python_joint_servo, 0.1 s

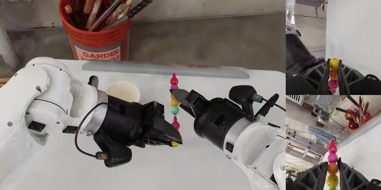R joints -76 -75 78 -98 89 39 -28, 566 -34 142, 72 60 -36, 1 -53 -85, 14. L joints 41 -59 -38 -78 30 -56 -41, 470 -29 143, 1 -82 -57, -1 57 -82, 12. Camera 165 15 777, 53 2 -85, 3 -100 0
right.servo_j([-1.326, -1.316, 1.353, -1.703, 1.560, 0.675, -0.485])
right.gripper.move(0.014)
left.servo_j([0.720, -1.033, -0.663, -1.356, 0.521, -0.985, -0.724])
left.gripper.move(0.012)

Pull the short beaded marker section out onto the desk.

right.servo_j([-1.308, -1.320, 1.350, -1.681, 1.559, 0.678, -0.477])
right.gripper.move(0.000)
left.servo_j([0.701, -1.006, -0.616, -1.377, 0.518, -0.967, -0.693])
left.gripper.move(0.000)
